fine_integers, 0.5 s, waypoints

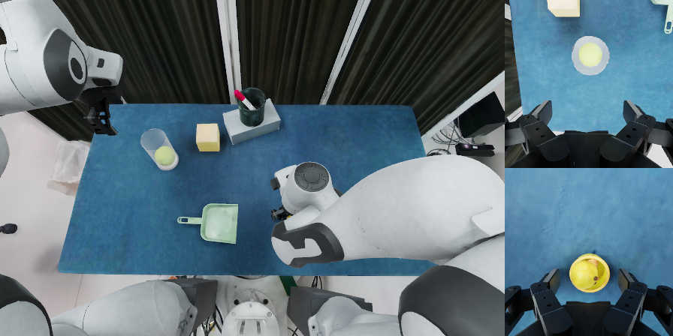R 300 -99 24, -1 0 -100, 46 -89 0, 70. L 456 383 272, 0 1 -100, -100 -10 0, 85. Camera 111 4 856, 37 3 -93, 8 -100 0
29974,-9890,2395,30505,7397,-96,6954,45571,38250,27199,-23250,21040,124,8492

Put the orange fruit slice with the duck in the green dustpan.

30642,-9716,2358,30538,7265,-25,2781,45551,38272,27219,-23241,21051,149,8500
